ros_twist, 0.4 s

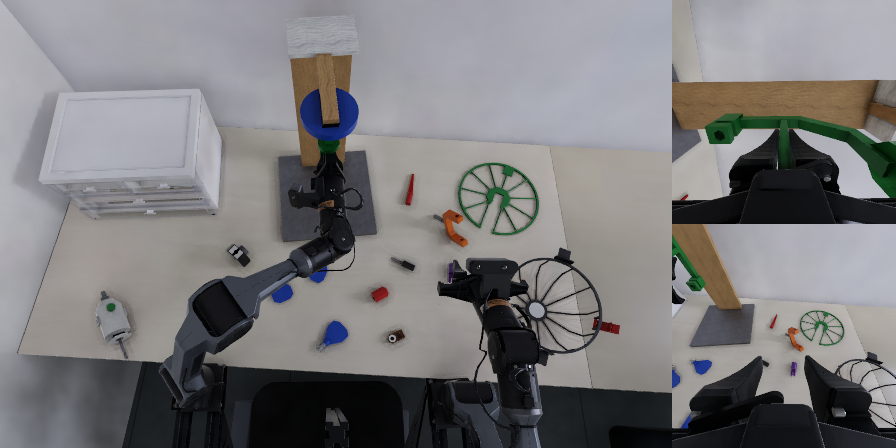R 245 -278 280, 78 4 -63, 7 -100 2, 54. L 483 28 301, 99 13 -3, 3 -1 100, 10. Camera -6 -3 1088, 37 0 -93, 6 -100 2

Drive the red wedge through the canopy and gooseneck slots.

right_twist: {linear: {x: 0.000, y: 0.000, z: 0.000}, angular: {x: 0.00, y: 0.00, z: 0.00}}
right_gripper: {position: 0.054}
left_twist: {linear: {x: 0.000, y: -0.002, z: -0.002}, angular: {x: 0.01, y: -0.01, z: 0.01}}
left_gripper: {position: 0.000}
